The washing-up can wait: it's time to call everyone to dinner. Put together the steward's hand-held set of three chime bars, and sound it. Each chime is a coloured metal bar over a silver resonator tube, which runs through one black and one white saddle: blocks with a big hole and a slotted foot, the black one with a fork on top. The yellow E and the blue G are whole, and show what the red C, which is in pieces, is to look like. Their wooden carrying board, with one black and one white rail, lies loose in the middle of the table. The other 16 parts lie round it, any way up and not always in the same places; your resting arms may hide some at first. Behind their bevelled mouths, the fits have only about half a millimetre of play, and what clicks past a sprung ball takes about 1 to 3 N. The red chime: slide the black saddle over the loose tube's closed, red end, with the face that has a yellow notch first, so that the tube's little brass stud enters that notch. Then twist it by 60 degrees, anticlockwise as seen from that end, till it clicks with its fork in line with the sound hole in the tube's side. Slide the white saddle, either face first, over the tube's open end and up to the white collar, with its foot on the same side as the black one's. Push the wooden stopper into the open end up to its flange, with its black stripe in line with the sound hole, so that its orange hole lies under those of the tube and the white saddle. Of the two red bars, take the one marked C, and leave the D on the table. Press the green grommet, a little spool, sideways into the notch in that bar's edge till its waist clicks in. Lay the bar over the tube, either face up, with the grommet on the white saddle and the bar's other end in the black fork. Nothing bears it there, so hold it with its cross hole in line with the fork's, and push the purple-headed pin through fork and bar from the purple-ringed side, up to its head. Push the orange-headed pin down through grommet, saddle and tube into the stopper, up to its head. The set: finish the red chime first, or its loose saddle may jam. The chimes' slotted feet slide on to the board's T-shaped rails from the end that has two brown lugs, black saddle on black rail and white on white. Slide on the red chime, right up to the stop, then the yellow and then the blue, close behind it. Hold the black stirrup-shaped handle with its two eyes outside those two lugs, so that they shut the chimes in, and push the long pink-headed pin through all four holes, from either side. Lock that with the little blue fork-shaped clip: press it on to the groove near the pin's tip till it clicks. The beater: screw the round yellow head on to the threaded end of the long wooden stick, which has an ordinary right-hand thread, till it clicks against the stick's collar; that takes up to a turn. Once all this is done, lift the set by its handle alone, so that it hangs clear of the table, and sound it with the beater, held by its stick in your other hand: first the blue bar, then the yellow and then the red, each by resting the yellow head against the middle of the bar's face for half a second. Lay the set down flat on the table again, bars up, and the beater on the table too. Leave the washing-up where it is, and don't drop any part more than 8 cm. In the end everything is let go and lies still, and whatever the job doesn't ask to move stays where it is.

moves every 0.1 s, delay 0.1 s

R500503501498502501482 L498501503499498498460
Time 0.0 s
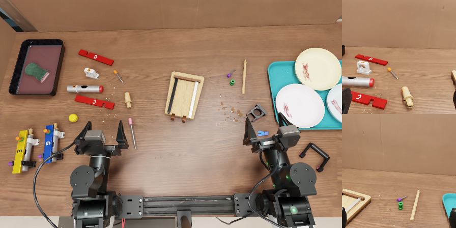C571 R565647300487504599599498513094 L447651298500508600600497500094

R500506502497505502482 L495502505497497496460
R501513504493511504492 L490505511493493491472
R506518507490518505500 L485505516492489487489
R512521508489525506500 L480503519491485484495
R517521509488529507500 L477495521492483482500
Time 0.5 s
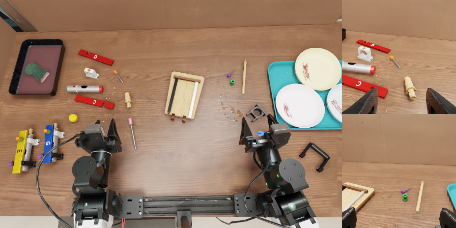C571 R561652301490513599599501510077 L444658302495521598599490507045

R520519508489532508500 L476486524494482482500
R520512508491533508500 L476483526496482481500
R516501509495532510500 L474483526496481482500
R512496511498532512500 L474484527496481482500
R509498511498531512500 L475485528496481482500
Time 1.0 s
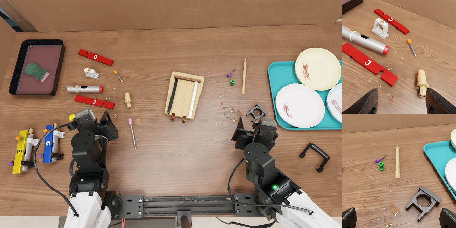C571 R564667303520538590598500478077 L437664309483543589592473530045

R506501512498530512500 L475488528496481482500
R504501513500529513500 L475490528495481481500
R502501515501529513500 L476488529496482482500
R500503515501528513500 L476488530496482482500
R498505517501528513500 L477489531496482482500
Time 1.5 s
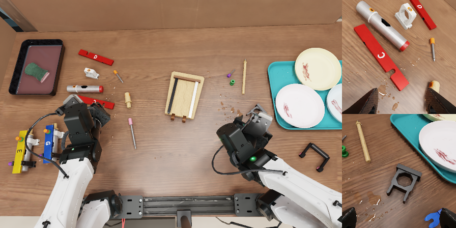C571 R567676304547555569585495447077 L429668317477564573574463556045

R498508517501528512500 L478490531495482482500
R498511518500527512500 L478490532496483482500
R502516520501523511500 L478491533496483482500
R506518522502519510500 L478492533496483482500
R509516519503512507500 L479493533495483483500
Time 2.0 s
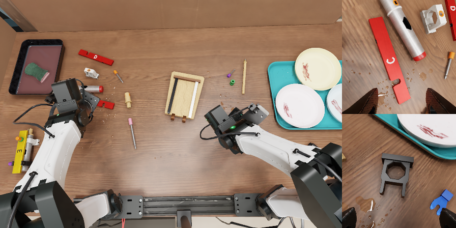C571 R569683308560565546564494424077 L421672324479581554551462577045

R508512518503507505500 L479494533495482483500
R504504514503503503500 L478494534495482483500
R502501509 L477495534495482483500
R499498508 L477497534496482484500
R499498508 L479498533496483484500
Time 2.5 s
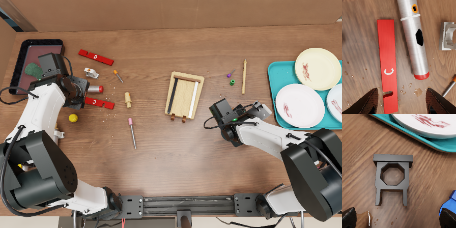C571 R572688311560568541558499418077 L414675333489593534524469592045

R500498508 L485497526499488489500
R500497508 L488499523501491492500
R500497507 L491501519501493494500
R499496507 L490504519501493495500
R499497505 L490504516501494496500
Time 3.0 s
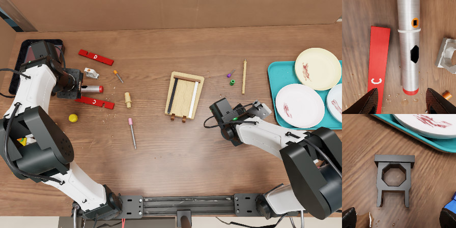C571 R572688311560568541558499418077 L410678339497597526508475596045

R500497503 L491501513502495498500
R501498502 L492499512503496499500
R501499501 L493499513503497500500
L493501514503498500500
L493503515503498500500
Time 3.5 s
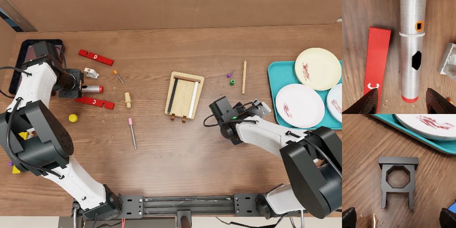C571 R572688312560568542558499418077 L409682340499597523504477597045

L493500515504498500500
L493497514505498500500
L493494514505498501500
L493494512504498501500
L493494511503498501500
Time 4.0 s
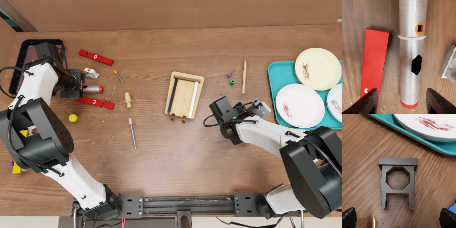C571 R572688312561567542558499418077 L409684341500597523504477597045

L494494511504499501500
L495495509503499500500
L496497505
L497498503
hold
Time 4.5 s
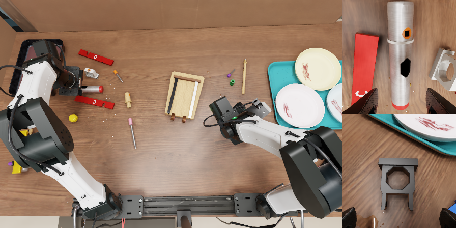C571 R572688313561567542558499418077 L408682344499596526503474596045

hold
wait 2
R505505504 L500505500
R511510508501501500500 L499511501
R517516508 L499518503
R519519504496500497500 L499521503
